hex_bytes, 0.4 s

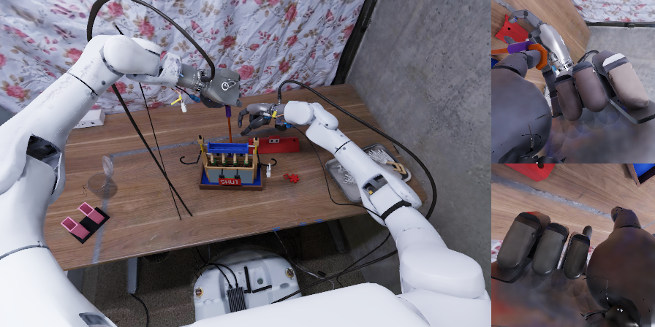R -12 717 653, -52 83 -19, 15 -13 -98, 36, tips -47 -133 237, -47 -180 242, -20 -140 138, -1 -141 133, 16 -150 128. L -55 524 580, -3 72 69, 97 -14 19, 0, tips -73 159 205, -77 170 213, -43 153 124, -25 150 119, -9 162 112. Camera 878, 0 83 57, 100 0 0

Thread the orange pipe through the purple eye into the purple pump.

800800800800800800A068008008008008008008008008008008008008008008007637DE867800800800FFF800800800800800800800800800800800800800800800
